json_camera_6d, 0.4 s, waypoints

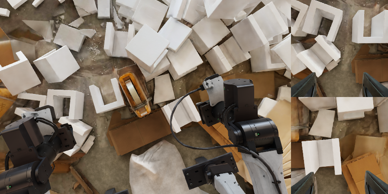R 199 17 666, -15 -24 96, 92 -39 5, 61. L -260 104 633, -10 -24 97, 95 -31 3, 56. Camera 970, 0 -8 -100
{"right": {"position": [0.199, 0.017, 0.666], "rotation": [-0.366, -0.887, -0.281, 0.918, -0.394, 0.047], "gripper": 0.061}, "left": {"position": [-0.260, 0.104, 0.633], "rotation": [-0.292, -0.921, -0.257, 0.951, -0.308, 0.027], "gripper": 0.056}}

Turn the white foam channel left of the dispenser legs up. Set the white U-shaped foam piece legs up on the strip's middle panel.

{"right": {"position": [0.193, 0.039, 0.800], "rotation": [-0.445, -0.877, -0.184, 0.888, -0.459, 0.040], "gripper": 0.060}, "left": {"position": [-0.220, 0.021, 0.775], "rotation": [-0.305, -0.951, -0.053, 0.951, -0.307, 0.043], "gripper": 0.055}}
